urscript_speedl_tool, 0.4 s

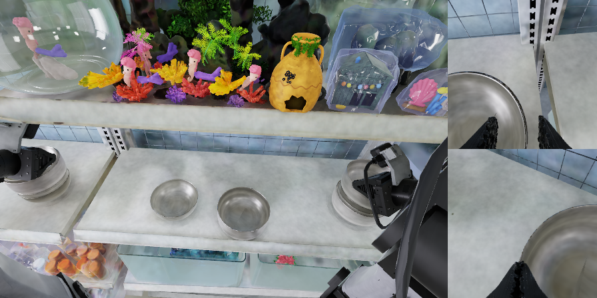R 323 416 328, -39 62 68, 88 3 48, 3. L -431 403 392, 8 61 79, 99 4 -13, 33. Camera 555, 1 68 73, 100 -2 0

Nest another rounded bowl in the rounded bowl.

speedl(in_tool([0.018, 0.008, -0.018, -0.03, 0.08, -0.01]), a=5) # right
rq_move(255) # right
speedl(in_tool([-0.003, 0.000, 0.001, 0.00, 0.00, -0.01]), a=5) # left
rq_move(163) # left
